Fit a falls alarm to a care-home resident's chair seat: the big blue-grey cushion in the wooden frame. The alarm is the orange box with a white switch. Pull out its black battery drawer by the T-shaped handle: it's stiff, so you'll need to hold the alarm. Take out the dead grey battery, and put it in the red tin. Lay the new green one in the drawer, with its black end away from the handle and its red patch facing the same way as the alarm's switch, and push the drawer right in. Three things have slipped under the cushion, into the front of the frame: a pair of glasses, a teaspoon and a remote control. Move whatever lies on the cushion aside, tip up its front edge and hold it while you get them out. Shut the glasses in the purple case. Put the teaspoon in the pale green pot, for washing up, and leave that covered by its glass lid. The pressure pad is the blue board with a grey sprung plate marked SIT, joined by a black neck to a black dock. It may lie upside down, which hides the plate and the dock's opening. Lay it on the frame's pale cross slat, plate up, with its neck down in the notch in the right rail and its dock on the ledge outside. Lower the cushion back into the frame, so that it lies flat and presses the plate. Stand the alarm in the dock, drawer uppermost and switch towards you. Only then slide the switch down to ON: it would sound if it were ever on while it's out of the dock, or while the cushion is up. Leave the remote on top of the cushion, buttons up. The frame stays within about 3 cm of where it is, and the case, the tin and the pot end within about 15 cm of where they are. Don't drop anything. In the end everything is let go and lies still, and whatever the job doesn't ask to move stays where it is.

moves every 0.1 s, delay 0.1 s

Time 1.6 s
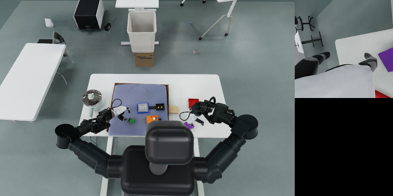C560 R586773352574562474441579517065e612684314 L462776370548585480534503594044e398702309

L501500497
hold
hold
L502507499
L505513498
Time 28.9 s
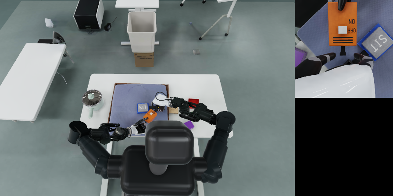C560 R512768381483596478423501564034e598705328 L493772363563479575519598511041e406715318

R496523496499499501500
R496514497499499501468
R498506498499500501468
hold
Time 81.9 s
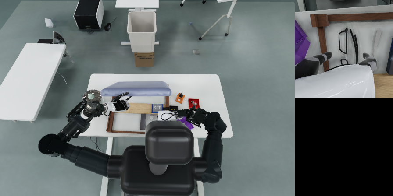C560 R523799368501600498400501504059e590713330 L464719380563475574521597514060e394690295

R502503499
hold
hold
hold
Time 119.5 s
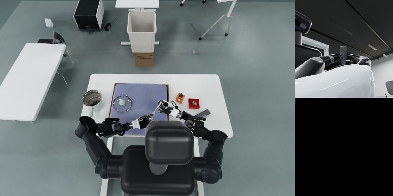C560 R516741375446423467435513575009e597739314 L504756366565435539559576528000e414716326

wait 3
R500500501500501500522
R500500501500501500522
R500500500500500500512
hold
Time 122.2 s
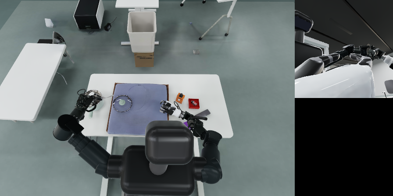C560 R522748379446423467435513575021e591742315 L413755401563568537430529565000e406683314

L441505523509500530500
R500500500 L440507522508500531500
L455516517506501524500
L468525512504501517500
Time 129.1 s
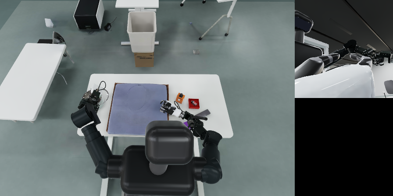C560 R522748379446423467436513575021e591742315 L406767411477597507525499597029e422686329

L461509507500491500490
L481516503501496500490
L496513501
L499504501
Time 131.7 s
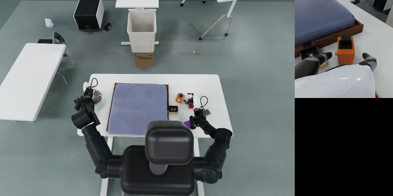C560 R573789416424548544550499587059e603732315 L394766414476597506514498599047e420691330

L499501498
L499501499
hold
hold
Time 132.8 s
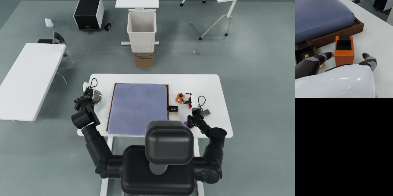C560 R570794419424548544549498587059e596736317 L394766414476597505514498599047e420691330

R494503501500500501460
R499501500500500500464
R500501500500500500466
R500501500499500500466
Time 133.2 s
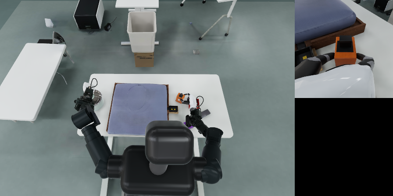C560 R568795420424548544549498587039e593737318 L394766414476597505514498599047e420691330

R500501499499500500466
hold
hold
hold
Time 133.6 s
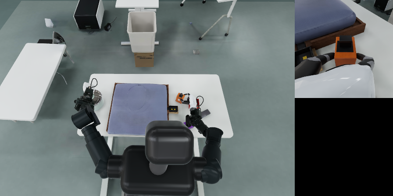C560 R568795420424548544549498587039e595736318 L394766414476597505514498599047e420691330

R500486500
R500471499
R493460489503489498490
R486459477506479497490
R481475464503474499490
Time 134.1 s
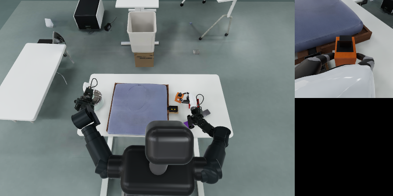C560 R562784414419549531534496594039e603730316 L394766414476597505514498599047e420691330

R477489458500473500490
R483503468498481500490e512499488
R490510482499489500490e502507493
R496511491499495501490
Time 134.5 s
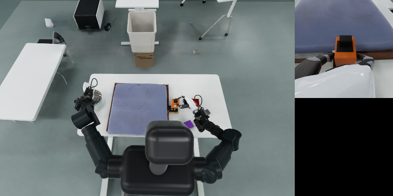C560 R555783401413549507506497600039e611726311 L394766414476597505514498599047e420691330

R498503498
R499497502
R499497502
R499497502
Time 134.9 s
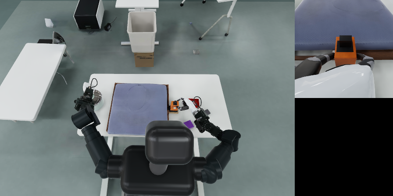C560 R554785399413548504503498600039e610728311 L394766414476597505514498599047e420691330

R499497502
R500497501
R500498501
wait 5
R500504501501500499490
R500508501
R499511499
R499511498
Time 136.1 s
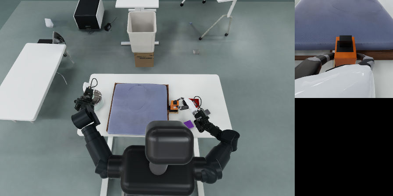C560 R554786400413549505504496600039e610728311 L394766414476597505514498599047e420691330

R499508498
R499505498
R499504497
R499504497
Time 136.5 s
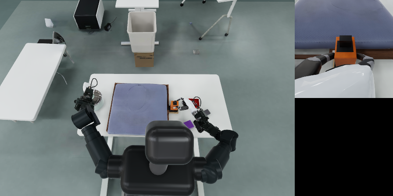C560 R554787400413549505504496600039e609729311 L394766414476597505514498599048e420691330

R500504497
R500504497
R500503498
R500503498
R500499498
R500495498
R500489500
R501486503
R501489504
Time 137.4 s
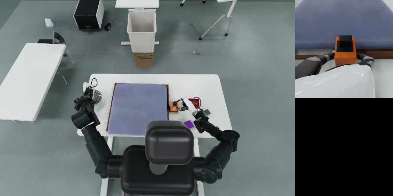C560 R553787399413549503503498600039e610728311 L394766414476597505514498599048e420691330

R501492504
R500494503
R501495503
R501495503
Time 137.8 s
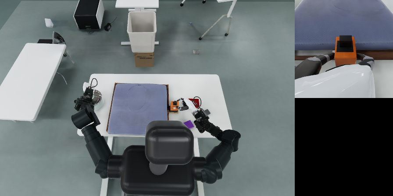C560 R554785399413549504503498600039e611727311 L394766414476597505514498599048e420691330

R501495503
R500496503
R500497502
hold
hold
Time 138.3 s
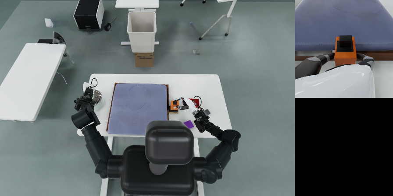C560 R554784400413549504503497600039e611727311 L394766414476597505514498599048e420691330

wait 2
R500503499
R500506499
R499509498
R499509498
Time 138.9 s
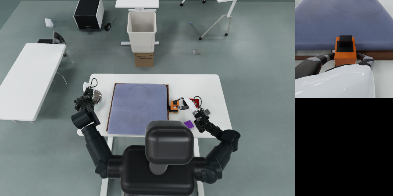C560 R554785400413549505503496600039e610728311 L394766414476597505514498599048e420691330

R499508499
R499508499
R498506498
R499504497
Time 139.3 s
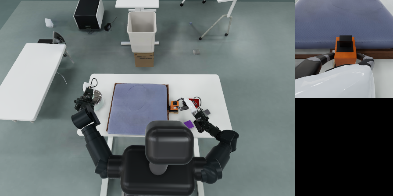C560 R554787400413549505504496600039e609729311 L394766414476597505514498599048e420691330

R499503498
R499503498
R499503498
R499503498
R500502499
hold
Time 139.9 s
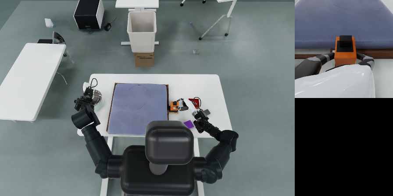C560 R554788399413549505503497600039e609730311 L394766414476597505514498599048e420691330

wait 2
R500503499
R500506499
R500507500
R499506500
R499503500
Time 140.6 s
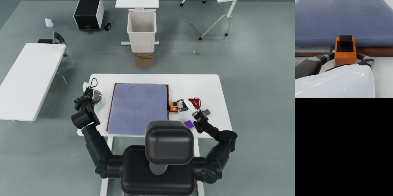C560 R554790399413549505503497600039e608731311 L394766414476597505514498599048e420691330

hold
hold
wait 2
R499499500501499500531
R499499500501499500531
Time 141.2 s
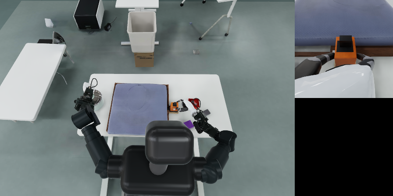C560 R554791399413549504503497600039e608731311 L394766414476597505514498599048e420691330

R500500500500500500521
R501500500500500500506
R502498500
R504495500
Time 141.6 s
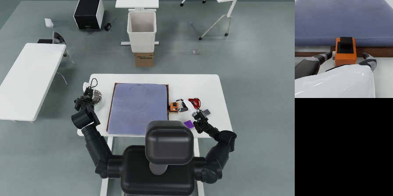C560 R554791399413549504503496600059e608731311 L394766414476597505514498599048e420691330

R501497498492502507500
R497500497484504513500
R493505498484505510500
R491507502486506505500
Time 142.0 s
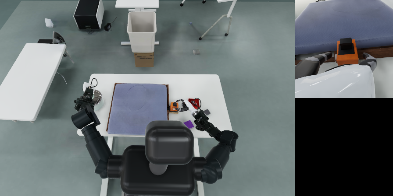C560 R553790398408539501507512599059e608730311 L394766414476597505514498599048e420691330

R492504501493503503500
R495499500
hold
hold
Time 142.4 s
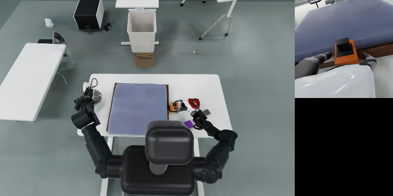C560 R551791399407536502510521597059e607731312 L394766414476597505514498599048e420691330

hold
R500505502
R500508504
R500510504
R499510502
R499510500
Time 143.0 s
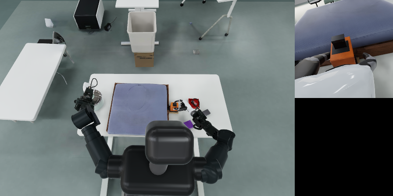C560 R551794400407536502510520597059e605732313 L394766414476597505514498599048e420691330

R499510499
R500507499
R500505498
R500503498
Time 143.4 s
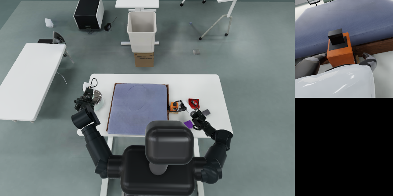C560 R551796401407535502510520597059e603734313 L394766414476597505514498599048e420691330

R500502499
R500502499
R500502499
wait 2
R500502499
R500503500
R500502500
R500502500
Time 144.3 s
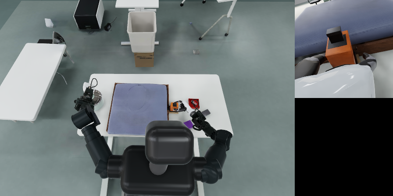C560 R551797400407536502510521597059e603734313 L394766414476597505514498599048e420691330

R500503500
R500503499
R500502499
R500502500
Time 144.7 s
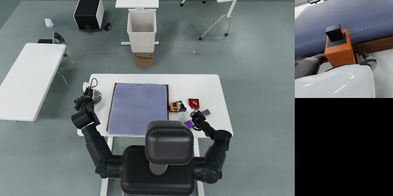C560 R551798400407536502510521597059e602735313 L394766414476597505514498599048e420691330

R500502500
R500503500
R500503500
R500503499
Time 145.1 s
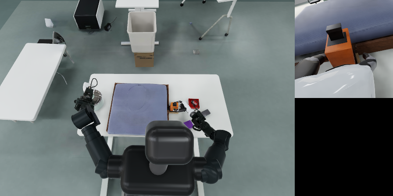C560 R551799401407536502510520597059e602735313 L394766414476597505514498599048e420691330

R500500500
hold
hold
hold
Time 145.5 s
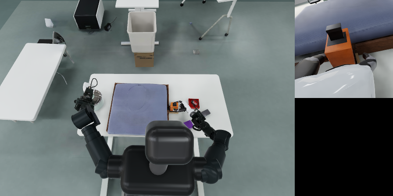C560 R551799401407536502510520597059e603734313 L394766414476597505514498599048e420691330

hold
R504490497
R509480494
R521474496
R529474499
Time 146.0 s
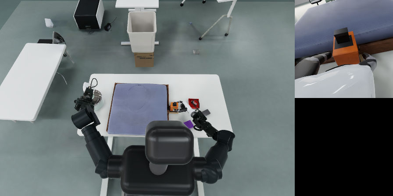C560 R553794398407536501509522597059e606732312 L394766414476597505514498599048e420691330

R535481497503498496500
R539487495505496492500
R541499492508490481500
R541508491511484471500
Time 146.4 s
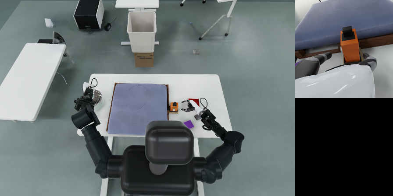C560 R566790395411545496504516599059e614725308 L394766414476597505514498599048e420691330

R541508493513483469500
R540506494513483470500
R540507493513483470496
R540507494513482470500
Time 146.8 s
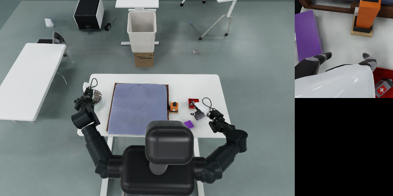C560 R583796390443581487481502598059e617719308 L394766414476597505514498599048e420691330

R539507493513482470500
R538507493513482470500
R530505495510487476500
R522502498508491483500
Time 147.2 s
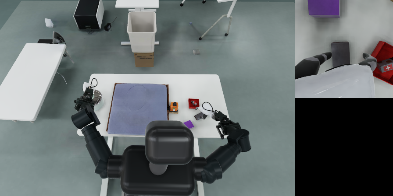C560 R599802386487599493455501589059e618715308 L394766414476597505514498599048e420691330

R510499500504495492500
R503497502
R501497502
R500498501
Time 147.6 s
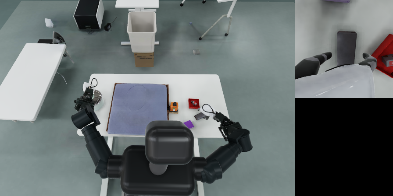C560 R604802385499600497450502586059e618714307 L394766414476597505514498599048e420691330

R500498501
R500498501
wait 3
R499508501
R499517501501501501500
R498523499
R497523498499502500500
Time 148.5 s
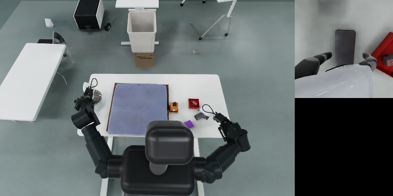C560 R604805386499600499450500587059e617717308 L394766414476597505514498599048e420691330

R497514499499501500460
R498506499500500500460
R500502499500500500464e502505495
R500501499500500500464e502505494
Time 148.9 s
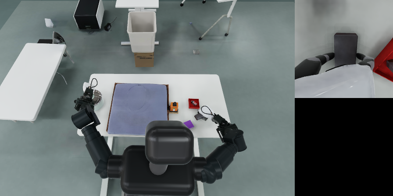C560 R603809387498600499451500587041e615721309 L394766414476597505514498599048e420691330

R502504496499501500464
R501502498
hold
R501501499
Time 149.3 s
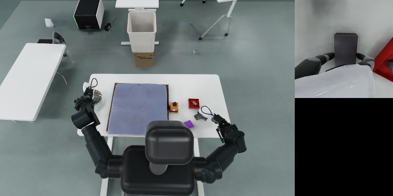C560 R603810386498600499452500588041e616722308 L394766414476597505514498599048e420691330

R501501499
hold
hold
hold
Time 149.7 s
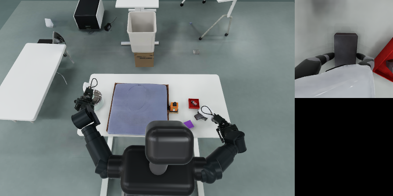C560 R603810386498600499452500588041e616722307 L394766414476597505514498599048e420691330

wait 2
R500486499
R500471499
R501473504
R503486506
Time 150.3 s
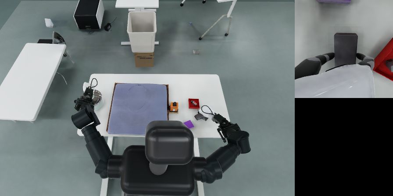C560 R603805384498600497452502587041e618717306 L394766414476597505514498599048e420691330

R500496503
R499497503
R499497503
R499497503
R499497503
R499498502
hold
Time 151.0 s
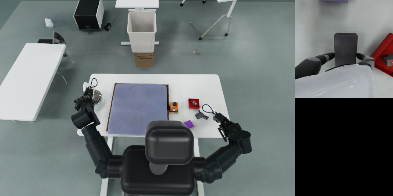C560 R604803385499600498452501588041e619716306 L394766414476597505514498599048e420691329

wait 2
R489492498498502506490 L512500496499499494500
R479484495495504511490 L524499492499498487500
R467474492492506517490 L542496487499496477500
R457466490490507522490 L553496482498495470500
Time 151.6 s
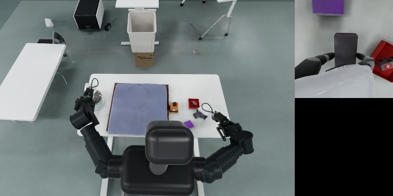C560 R596798384486599493456500590041e621713304 L401765411490599503511498599049e419688328

R453463488489507523490 L558495482498495468500
R454463487489508523490 L556495482498494469500
R454464488489508524490 L557495482498495469500
R453466488488508524490 L557496481498495468500
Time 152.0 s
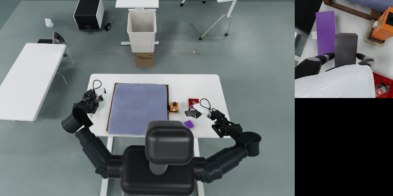C560 R576783379451585482467501594041e624708301 L423763404535594502501498600049e413684322

R452469490489507525490 L556497480498495468500
R450470492490506526490 L556498480498495469500
R448477495489506528490 L556498480497495469500
R444481498490505529490 L556498479497495469500
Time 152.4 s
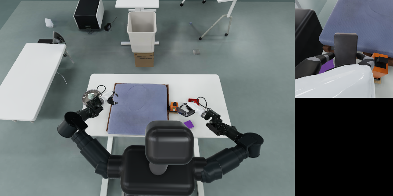C560 R555768377420556479478506597041e624708300 L446760397573568504494502600049e408687318

R441485503491504531490 L556499480497495469500
R439487506492503534490 L556500479497495469500
R439492509492503535490 L557500479497495469500
R437494510492503535490 L558501478497496469500
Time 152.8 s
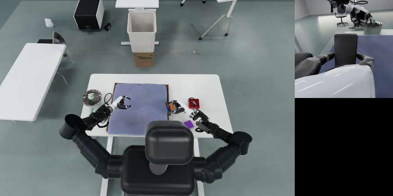C560 R531759380402511481482507598041e617721306 L467759389596528510488509599049e406697319

R447496507494502528490 L558501478497496469500
R458497504495501521490 L559502478496495468500e511561505
R478499501497501511490 L547502481497497475500e510557499
R491501498499500504490 L533502486497497481500
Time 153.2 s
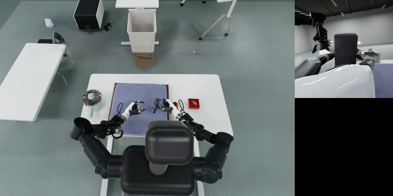C560 R513756384404475485483508598041e603737311 L489760381597484516487517598049e410715322

L516501495499498491500
L506501498
hold
hold
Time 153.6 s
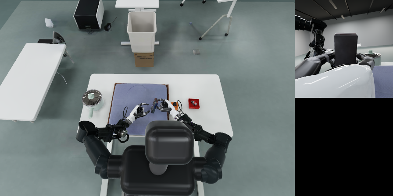C560 R512756383405473486483508598041e602738311 L495761379595473518488521597049e413724323

hold
L505499503503501499511
L510498505505502498511
L514497504503502498506
L516496503e505514497
L516495503e503516495
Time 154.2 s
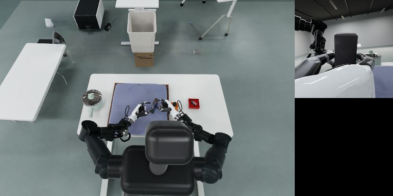C560 R512756383405473486483508598041e602738310 L499760380594470514490516598056e415726324

L514496503
L508498501500500500460
L503499500500500500460
L499500501500500500464e497511491
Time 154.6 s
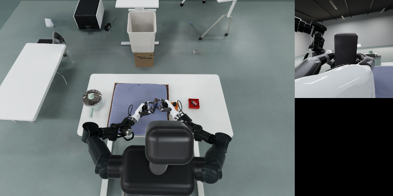C560 R512756384405473486483508598041e602738310 L504759381594470514490516598042e417730323

L499501501500500500464e496513489
L499501500499499500464
hold
hold
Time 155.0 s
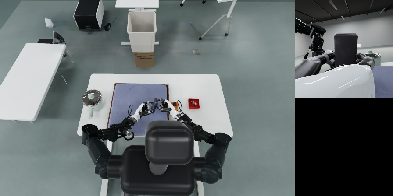C560 R512756384405473486483509598041e602738310 L504759381594470515490517598042e416733321

hold
hold
hold
hold
